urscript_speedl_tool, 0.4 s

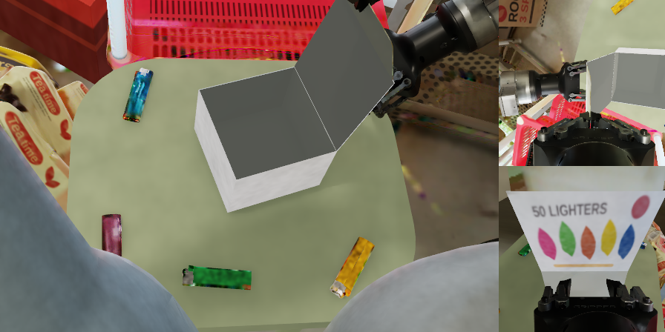R 173 626 424, -76 57 -30, -36 0 93, 53. L 171 443 421, 18 92 34, -89 30 -34, 3. Camera 1207, 12 88 47, 99 -14 0

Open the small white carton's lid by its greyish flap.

speedl(in_tool([0.000, 0.000, 0.000, 0.00, 0.00, 0.00]), a=5) # right
rq_move(127) # right
speedl(in_tool([0.005, -0.053, 0.014, -0.56, -0.01, 0.14]), a=5) # left
rq_move(165) # left
